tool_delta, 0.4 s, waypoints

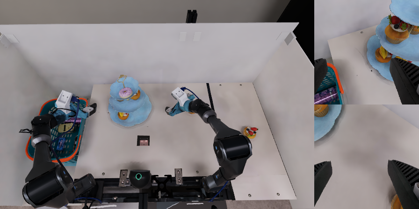R 102 838 514, -38 75 54, 76 -8 65, 82. L -352 728 453, 32 54 78, 92 1 -38, 92. Camera 935, 0 85 52, 100 -1 0

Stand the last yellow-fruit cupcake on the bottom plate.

R436553440456524542509 L500500500500500500501
